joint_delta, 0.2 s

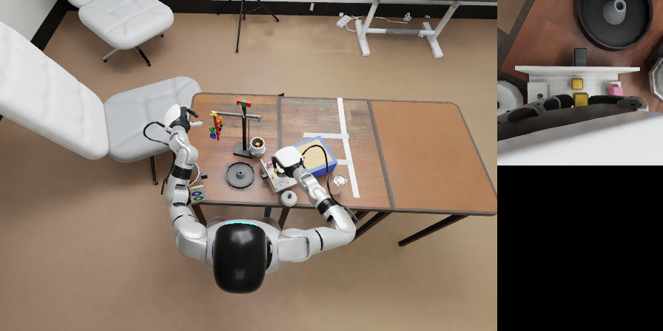R joints -19 -65 49 -6 -21 3 6, 366 -122 65, 1 36 -93, 90 41 16, 17, tips -19 120 167, -20 148 171, -20 111 95, -39 113 88, -57 125 83. L joints -44 32 -14 12 30 62 -33, 495 195 228, 47 -61 -64, 81 58 5, 21, tips 5 118 168, 5 151 171, 13 112 98, 34 115 95, 53 125 92. Camera -173 -20 1067, 49 1 -87, 4 -100 0

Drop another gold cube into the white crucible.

R488501458489556522503483t500499500i500500500l500500500 L500500500500500500500504t500501500i500499500
